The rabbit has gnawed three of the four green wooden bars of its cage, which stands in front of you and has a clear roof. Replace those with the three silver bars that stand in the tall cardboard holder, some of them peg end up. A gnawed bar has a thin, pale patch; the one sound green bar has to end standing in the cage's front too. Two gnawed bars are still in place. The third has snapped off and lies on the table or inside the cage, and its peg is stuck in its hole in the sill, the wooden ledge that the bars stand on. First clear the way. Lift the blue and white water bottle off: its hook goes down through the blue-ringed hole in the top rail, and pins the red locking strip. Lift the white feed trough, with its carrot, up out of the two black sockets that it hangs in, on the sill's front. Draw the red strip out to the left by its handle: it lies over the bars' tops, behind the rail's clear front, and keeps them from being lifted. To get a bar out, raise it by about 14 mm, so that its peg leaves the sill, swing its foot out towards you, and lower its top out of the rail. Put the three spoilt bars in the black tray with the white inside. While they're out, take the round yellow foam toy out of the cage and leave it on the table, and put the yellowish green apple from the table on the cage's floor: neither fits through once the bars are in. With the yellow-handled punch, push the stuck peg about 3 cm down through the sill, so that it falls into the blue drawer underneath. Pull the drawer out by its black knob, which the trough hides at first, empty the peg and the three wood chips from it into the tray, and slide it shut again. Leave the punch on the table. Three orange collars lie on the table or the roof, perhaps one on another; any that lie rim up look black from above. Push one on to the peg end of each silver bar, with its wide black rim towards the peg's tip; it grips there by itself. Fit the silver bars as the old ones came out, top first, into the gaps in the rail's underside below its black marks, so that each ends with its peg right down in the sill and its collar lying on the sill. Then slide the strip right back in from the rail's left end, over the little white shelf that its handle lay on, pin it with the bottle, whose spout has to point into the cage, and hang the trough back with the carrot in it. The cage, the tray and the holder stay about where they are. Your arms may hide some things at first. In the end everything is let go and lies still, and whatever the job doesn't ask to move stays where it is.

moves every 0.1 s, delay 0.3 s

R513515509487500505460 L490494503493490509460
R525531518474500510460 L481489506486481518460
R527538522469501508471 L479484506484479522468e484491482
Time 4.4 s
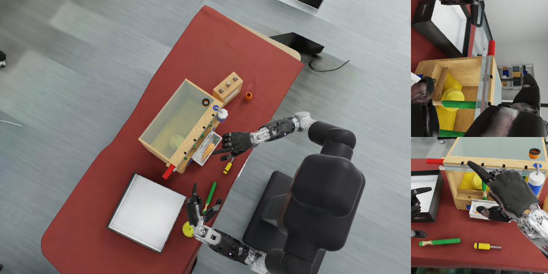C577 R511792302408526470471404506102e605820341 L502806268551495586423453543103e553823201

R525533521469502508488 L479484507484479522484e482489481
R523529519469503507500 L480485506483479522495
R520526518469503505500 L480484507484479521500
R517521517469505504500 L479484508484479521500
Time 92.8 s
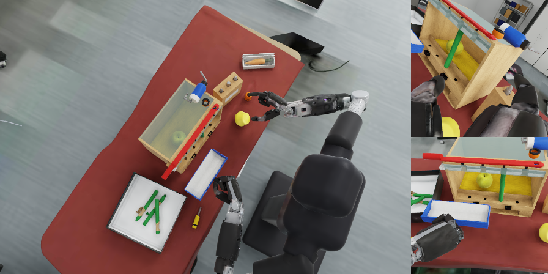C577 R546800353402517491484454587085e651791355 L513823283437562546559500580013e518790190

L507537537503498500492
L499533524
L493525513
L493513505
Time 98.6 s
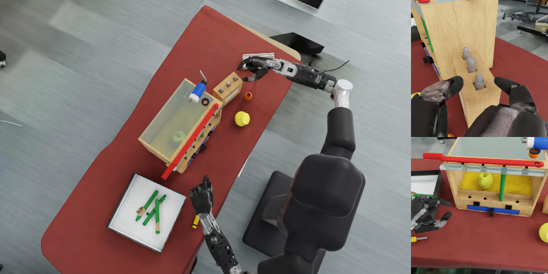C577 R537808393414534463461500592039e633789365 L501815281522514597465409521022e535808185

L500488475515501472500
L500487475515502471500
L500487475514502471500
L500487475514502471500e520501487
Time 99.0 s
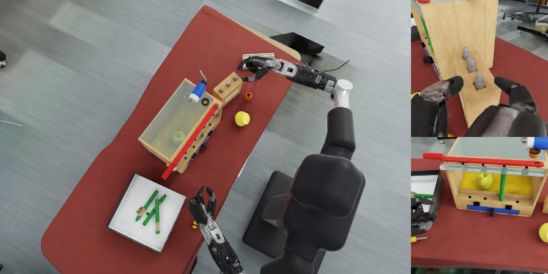C577 R537808393414534463461500592039e633789365 L500808271523482596429430504022e541809180

L500487475515502471500e522501487
L501493486509500484500
L502500496501500497500
hold
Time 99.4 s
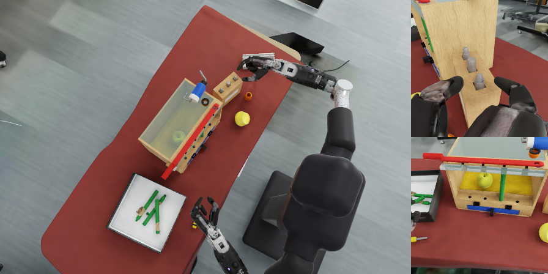C577 R537808393414534463461500592039e633789365 L499802260511452587405468494022e547809175

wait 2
R496503498
R492506497
R490506497
R490506497
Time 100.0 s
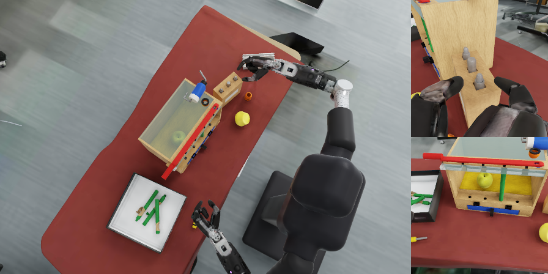C577 R537809393414534463461500592039e632789365 L500801258506448585403477493022e550809173

R490506496
R490506496
R494503498
hold
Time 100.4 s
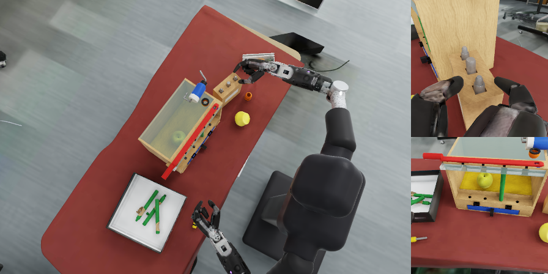C577 R533811391414535463461500592039e629792365 L500801258507448585403477493023e550809173

hold
hold
R500500501501500501464 L500505505513502498511
R500500501500500501464 L500510510526504495511
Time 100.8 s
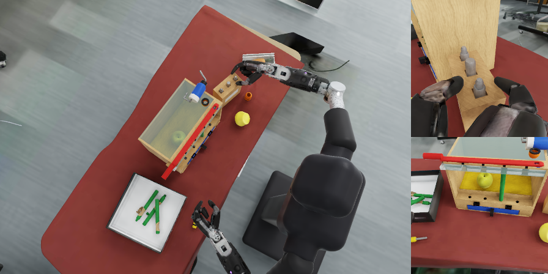C577 R531812391414534463461501592039e628793364 L500801258507448585403477493023e550809174

R500500500500500500495 L501502519523503495506
R500500500500500500495 L501489524515502497500
R500492500500500500495 L501490515508502499500e504512521
R500485500 L500498505e508508511
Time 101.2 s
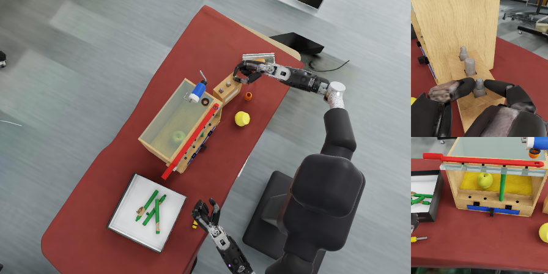C577 R531813391413534463461500592011e628793364 L500803260507430571402482492030e550814180

R501480501
R501481500
R500464500
R501448500
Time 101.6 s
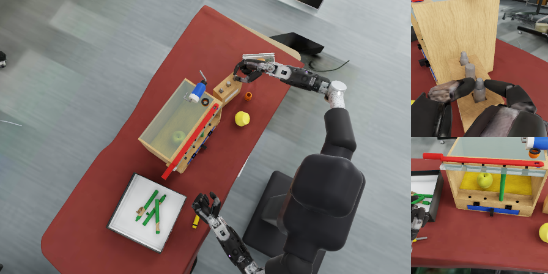C577 R531809391414534463461500592012e628791365 L500800265507423563402484492030e551819188

R500440500 Le507504504
R500442499 Le508504505
R500441498
R500442497499500501495
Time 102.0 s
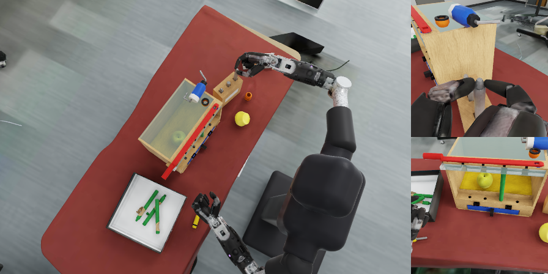C577 R531793391414534464461501592012e630785367 L500800265507423564402484492030e552819188

R497473473485500500495
R494504450473499500495
R493521441468497498495e496546488
R492520442467497498495e492548485
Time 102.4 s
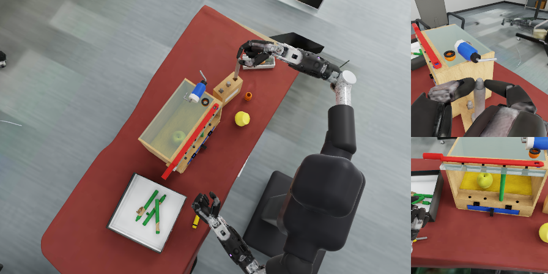C577 R531771389413532462462505592012e629779368 L500800265507423564402484492030e553820189

R491519442467497499495 Le506503503
R491519442467497498495 Le506503504
R489519441466497497495
R487519442466496497495e487527481
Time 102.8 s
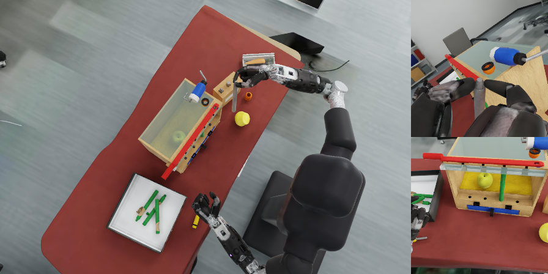C577 R527777365415513450461548579012e627794364 L500800265507423564402484492030e553820189

R485518442466496497495e487521483
R484518443467496496495
R482516443467496496495
R481517444467496495495
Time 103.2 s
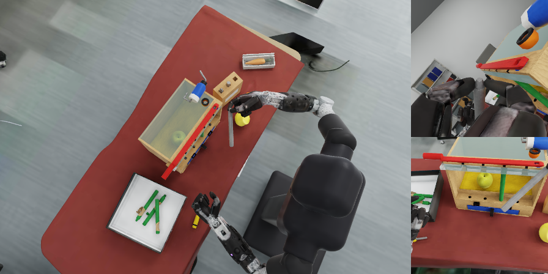C577 R522785341417489446461581543011e620811353 L500800265507423564402484492030e555821190

R478518445467496495495
R476518446467496494495e476517466
R475518447468497493495e476512466 Le505502503
R474520448470497493495 Le505503503
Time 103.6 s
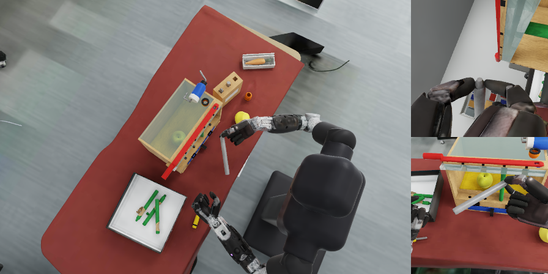C577 R514793318418469452466594497011e611822340 L500800265507423564402484492030e555821190

R473520448470497493495
R472520449470498493495
R484511470483499496495
R496503492496499499495
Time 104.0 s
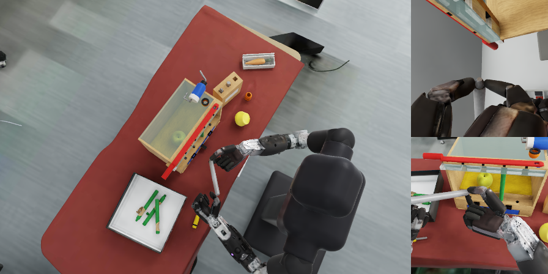C577 R503801295416458466476585453011e601828324 L500800265507423564402484492030e556821191

hold
hold
hold
hold
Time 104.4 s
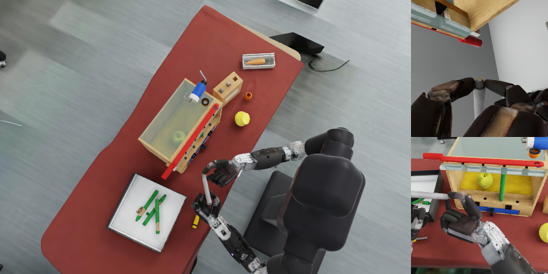C577 R497805285415455473481574436012e596829312 L500800265507423564402484492030e556821191

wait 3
L501492506
L501485512500500499500
L501482515
L501482515
L500489509
L500496503
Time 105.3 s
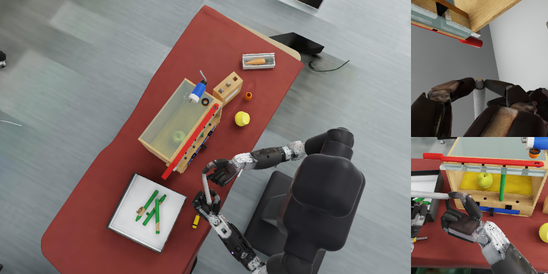C577 R497805285415455473481574436012e596829313 L500797268506423564401485492030e555822193

hold
hold
L500500500500501499465
L500500500500501499465
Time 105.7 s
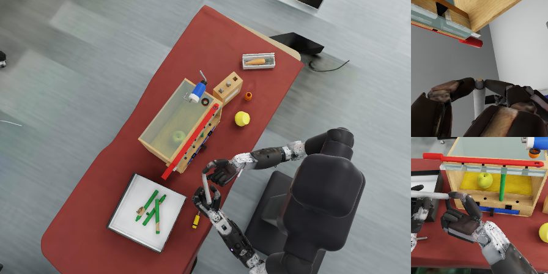C577 R497805285415455473481574436012e596829313 L500793271507423564401485492030e554822194

L500500500500500500491
L500500500500500500491
L500500500500500500491
hold
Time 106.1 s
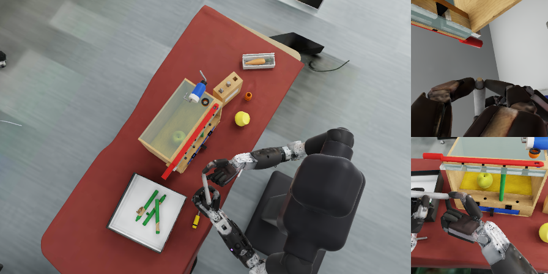C577 R497805285415455473481574436012e597829313 L500793271506423563401486492014e553822194

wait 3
R500500500500500500538
R500500501500500500538
R504507507500500500522
R509514514500500500506
R514518523506500499500
R518517528511500498500
R523514537521500497500
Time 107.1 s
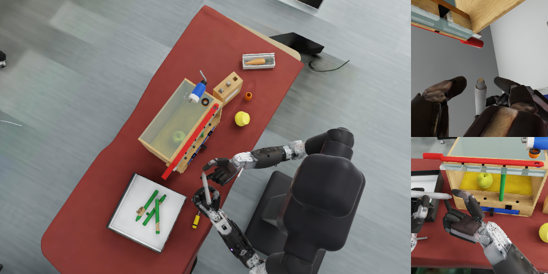C577 R498807287415454473481574436037e598829315 L500793271506423563401486492014e553822194

R526511543530500497500
R527509546533500497500
R527509546532499496500
R528508546532499496500
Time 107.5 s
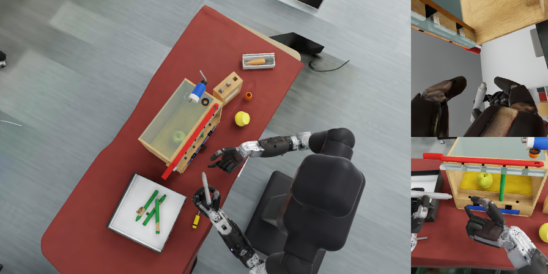C577 R506813300414465463483588455037e607828326 L500793271506423563401486492014e553822194

R528508546532499496500
R527509546532499496500
R527510546532499496500e528463533
R528509545532499497500e528461529
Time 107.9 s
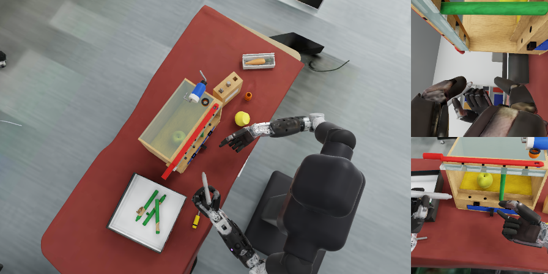C577 R518816320414490450488599501037e619819344 L500793271506423563401486492014e553822194

R528509545532499496500
R528509545532500496500
R528509545532499496500
R528510545532499496500
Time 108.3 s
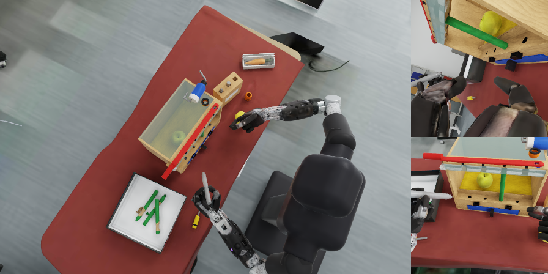C577 R529819339415519451492588548037e631804356 L500793271506423563401486492014e553822194

R528510546532500496500
R528510545531500496500
R528509546532499496500
R527511545531499496500
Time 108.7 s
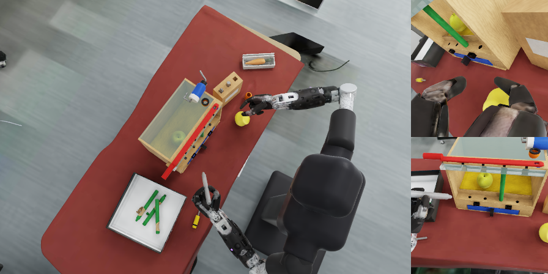C577 R541822358417544465495555583037e640789362 L500793271506423563401486492014e553822194

R526514543530499496500
R514523526518500497500
R503530510506501498500e498526495
R498518501e498521496
